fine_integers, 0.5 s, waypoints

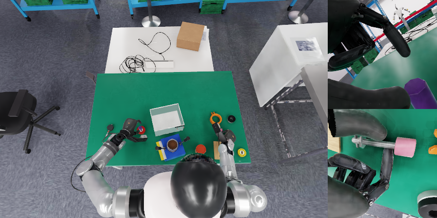R 414 -381 9, 33 19 -92, 52 -86 1, 13, tips 35 138 95, 44 128 141, 30 99 79, 7 105 80, -18 110 73. L 456 235 113, 29 -8 -95, -93 23 -30, 43, tips 83 -120 108, 92 -136 137, 48 -91 76, 27 -99 79, 11 -103 74. Camera 51 53 1287, 42 0 -91, -4 -100 -2
41400,-38112,902,-28809,-8059,-5779,1282,3509,13792,9466,4380,12819,14072,2992,9909,7937,672,10534,8011,-1827,11034,7312,45579,23529,11262,-18121,23179,-3644,4288,8284,-11993,10780,9151,-13569,13734,4761,-9124,7560,2728,-9889,7931,1102,-10336,7426

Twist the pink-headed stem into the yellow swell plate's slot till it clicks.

41367,-38160,542,-28771,-8034,-5777,0,3502,13854,9071,4362,12626,13961,2992,9909,7935,672,10534,8011,-1826,11035,7310,45643,23629,11398,-18146,23124,-3666,4807,8261,-12032,10732,9150,-13562,13732,4761,-9124,7561,2728,-9889,7929,1102,-10336,7424
